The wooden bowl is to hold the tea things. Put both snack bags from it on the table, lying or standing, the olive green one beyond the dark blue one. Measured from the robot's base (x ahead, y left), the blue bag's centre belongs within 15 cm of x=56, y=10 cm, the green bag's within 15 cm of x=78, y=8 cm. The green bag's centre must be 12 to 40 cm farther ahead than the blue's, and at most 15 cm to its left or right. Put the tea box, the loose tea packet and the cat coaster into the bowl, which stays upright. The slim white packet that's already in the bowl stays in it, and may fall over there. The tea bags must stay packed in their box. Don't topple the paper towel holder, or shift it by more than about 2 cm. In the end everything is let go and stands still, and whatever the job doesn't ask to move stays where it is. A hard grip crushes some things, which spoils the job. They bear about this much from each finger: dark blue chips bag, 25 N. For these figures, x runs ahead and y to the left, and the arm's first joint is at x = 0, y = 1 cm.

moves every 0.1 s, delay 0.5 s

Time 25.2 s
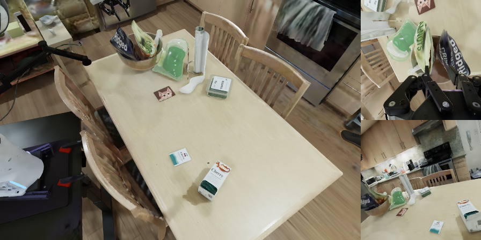C555 R433636498528595515406530483044e373558377

R501499502
hold
hold
hold
hold
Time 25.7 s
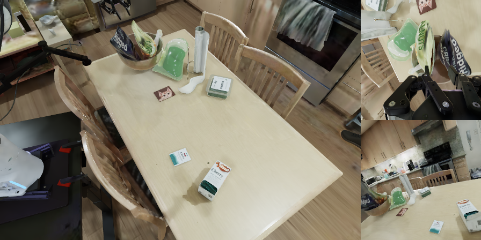C555 R434635499528595514406530481044e374559378

hold
hold
R503505499
R506510500
R512522501
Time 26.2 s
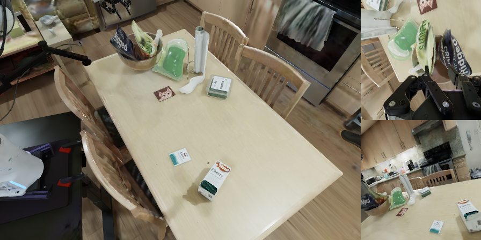C555 R434635500528595513407530481044e374560379

R519532503500501500500
R523538504
R524540507
R521538508503502500500
R518536509503502500500
R515533508503502500500
R513531508503502499500
R511525506503502499500
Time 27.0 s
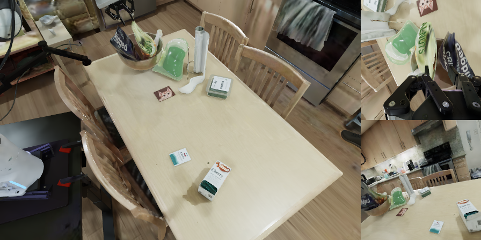C555 R438644499528595511407529480044e377563381

R508519504503502499500
R506511504503502499500
R505504503503502499500
R504500503503502499500
R504499503503502498500
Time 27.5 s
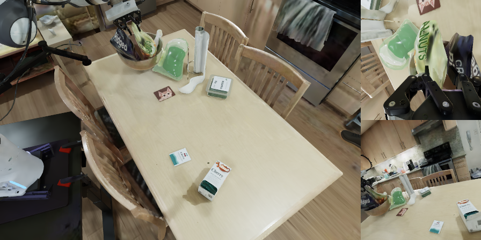C555 R442658500527596511406528480044e382569385

R504499503503502498500
R504500502503502499500
R502501501502502499500
hold
R499502499
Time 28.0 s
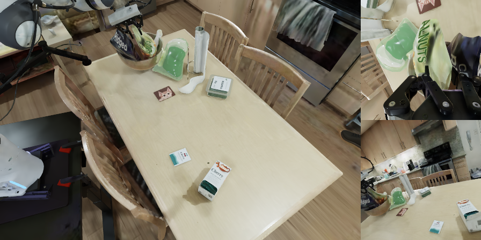C555 R443662501526596511406528479044e383571386

R498501499
R498501498
R499500498
R499500497
R500499498
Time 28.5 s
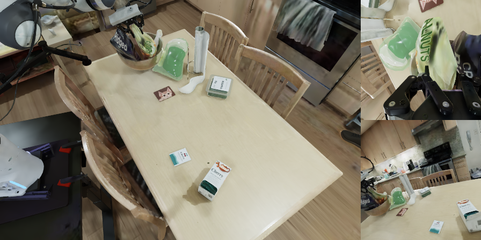C555 R445661502528595513406530481044e383571386

R500499498
R500499498
R500499498500500500460
R500499498500500500460
R500499498500500500460
R500498498500500500469
R499498499500500500476
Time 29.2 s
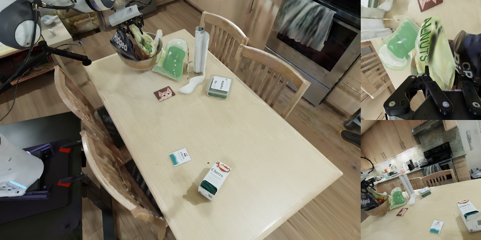C555 R444662502528595513406530482044e383571386

R499498499500500500477
R500493499500500500477
R500489499500500500478
R501479499
R501470499
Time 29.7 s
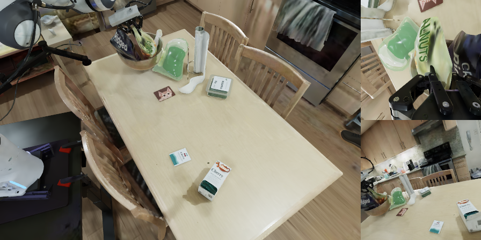C555 R444662502528595513406530482022e382571386

R502458500
R501449501
R501439503
R501433505500499503490
R501431506500498503490
R501432507500498503490
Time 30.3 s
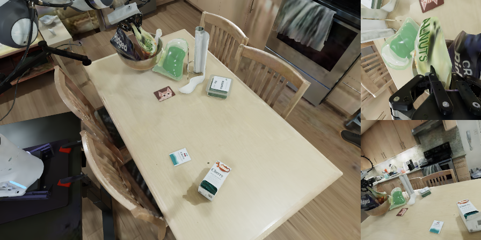C555 R445658501529595513407531482022e381569385

R500441508500498504490
R499450509500498504490
R498464509500497504490
R498475509500497504490
R498486509500497504490
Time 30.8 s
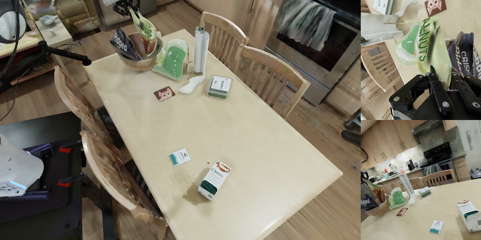C555 R446636500531594512407533484022e378564382

R497493509500497504490
R497498509500497504490
R497500509500497504490
R498500509500497504490
R498500509500497504490
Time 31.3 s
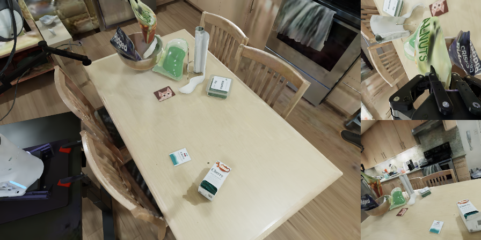C555 R447620500532594512407533484022e377563382

R499497509501498504490
R502494509502499502490
R503491507
R503491504
R501493501
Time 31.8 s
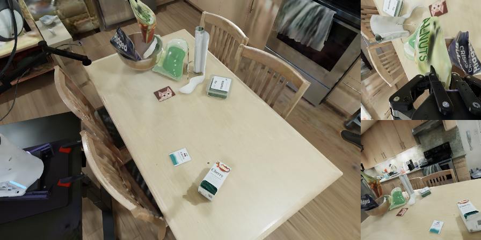C555 R446620500530595511407532483022e377564382

R500496500
hold
hold
R500502499
R500502498
